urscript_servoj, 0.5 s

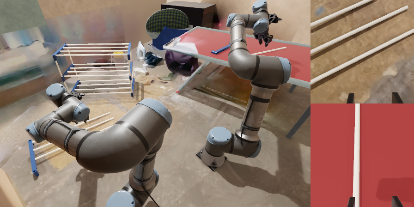R joints -141 -107 -56 -84 63 46, 231 -999 515, -13 -57 -81, -97 23 0, 45. L joints -69 -84 -113 -59 75 46, 529 290 247, 30 -16 -94, -45 -89 0, 45. Camera -271 322 926, 63 -45 -63, -58 -81 -1
servoj([-2.4618, -1.8662, -0.9747, -1.4584, 1.0969, 0.8069]) # right
rq_move(125) # right
servoj([-1.2108, -1.4659, -1.9752, -1.0339, 1.3137, 0.7961]) # left
rq_move(123) # left

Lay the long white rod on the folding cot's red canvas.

servoj([-2.3989, -1.6771, -1.1063, -1.5488, 1.0720, 0.8714]) # right
rq_move(125) # left
